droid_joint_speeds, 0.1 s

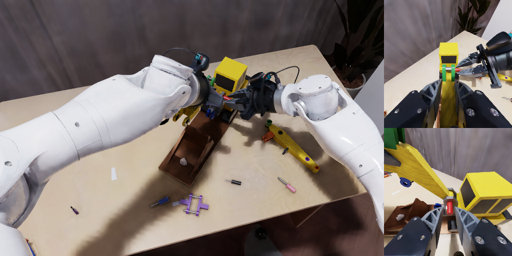R joints -61 -51 63 -77 29 30 39, 579 -172 128, 57 63 -53, 71 -70 -7, 23. L joints -1 -68 12 -83 -107 35 19, 557 -87 216, 48 -47 -74, -70 -71 0, 20. Camera 84 62 819, 52 -12 -84, -23 -97 0

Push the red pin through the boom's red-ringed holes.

[0.00, 0.00, 0.00, 0.00, 0.00, 0.00, 0.00, 0.72, 0.00, 0.00, 0.00, 0.00, -0.02, 0.00, 0.00, 0.61]
